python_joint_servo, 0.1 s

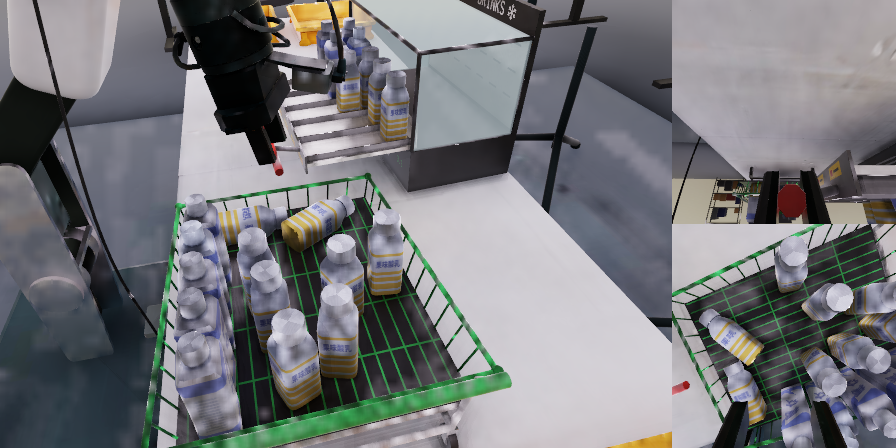R joints -46 -140 65 -138 -91 27 -38, 216 -430 286, 21 -8 -97, -36 -93 0, 46. L joints -1 56 -5 -124 77 67 -26, 204 201 130, 3 -57 -82, 100 6 0, 15. Camera 195 -957 575, 15 76 -63, 98 -21 -3
right.servo_j([-0.810, -2.441, 1.128, -2.405, -1.584, 0.477, -0.657])
right.gripper.move(0.046)
left.servo_j([-0.010, 0.976, -0.088, -2.166, 1.341, 1.167, -0.453])
left.gripper.move(0.015)

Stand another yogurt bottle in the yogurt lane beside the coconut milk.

right.servo_j([-0.791, -2.477, 1.320, -2.348, -1.631, 0.354, -0.750])
right.gripper.move(0.047)
left.gripper.move(0.000)
